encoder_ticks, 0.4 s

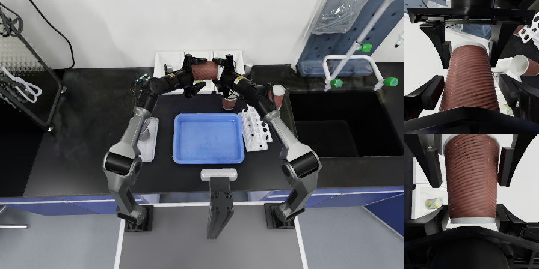R joints 25 102 -100 26 24 80, 480 -30 377, 77 54 -32, 41 -5 91, 66. L joints -19 105 -106 -52 41 -52, 465 21 385, 59 -75 -31, -42 4 -91, 80. Camera -144 33 1047, 46 -1 -89, -2 -100 0
2330,3204,908,2346,2327,2958,66,1835,3238,839,1456,2514,1451,80

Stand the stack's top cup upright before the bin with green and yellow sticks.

2330,3205,908,2346,2327,2958,64,1833,3234,840,1464,2504,1446,71
